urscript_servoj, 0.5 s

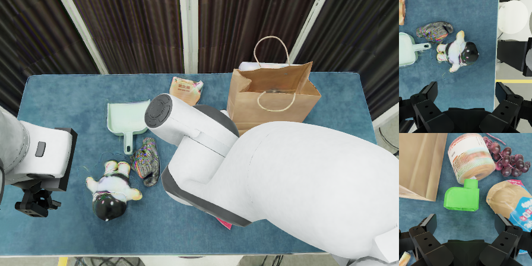R joints 11 19 17 -128 -40 130 92, 471 -79 93, 7 -42 -90, -98 -20 2, 85. L joints 0 -41 -1 -154 0 113 45, 330 248 317, 0 0 -100, -100 0 0, 85. Camera 213 -29 866, 38 2 -93, 3 -100 -1
servoj([0.1917, 0.3320, 0.2991, -2.2403, -0.7008, 2.2745, 1.5999]) # right
rq_move(0) # right
servoj([0.0025, -0.7071, -0.0097, -2.6810, 0.0015, 1.9691, 0.7772]) # left
rq_move(0) # left

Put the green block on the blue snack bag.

servoj([0.1904, 0.3335, 0.2982, -2.2295, -0.7299, 2.2519, 1.6257]) # right
rq_move(1) # right
